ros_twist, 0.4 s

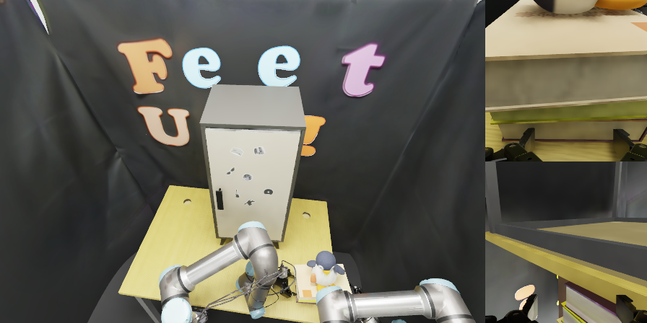R 364 -467 -12, 70 69 21, -70 71 0, 88. L 323 -192 15, 4 -80 -59, -100 -5 0, 88. Camera -285 6 1500, 72 11 -68, 15 -99 -1

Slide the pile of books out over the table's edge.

right_twist: {linear: {x: 0.000, y: 0.000, z: 0.000}, angular: {x: 0.00, y: 0.00, z: 0.00}}
right_gripper: {position: 0.088}
left_twist: {linear: {x: 0.002, y: -0.028, z: 0.000}, angular: {x: 0.00, y: 0.00, z: 0.00}}
left_gripper: {position: 0.087}
